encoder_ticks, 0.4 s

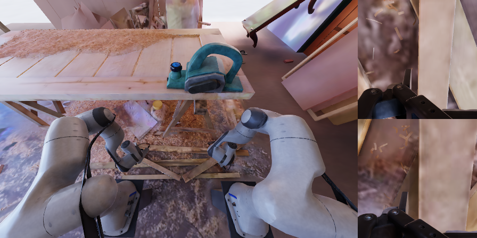R joints -14 85 9 -123 25 205 25, 283 -367 92, -7 0 -100, 87 48 -6, 88. L joints 25 84 -10 -123 -26 203 -22, 260 404 92, -12 -4 -99, -91 39 9, 76. Camera 67 14 1158, 53 2 -85, 2 -100 -1
1888,3012,2149,648,2331,4386,2329,88,2328,3008,1938,648,1757,4355,1797,76

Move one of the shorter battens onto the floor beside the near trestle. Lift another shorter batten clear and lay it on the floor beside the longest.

1886,3014,2149,647,2329,4388,2329,88,2332,3010,1938,650,1760,4357,1798,76
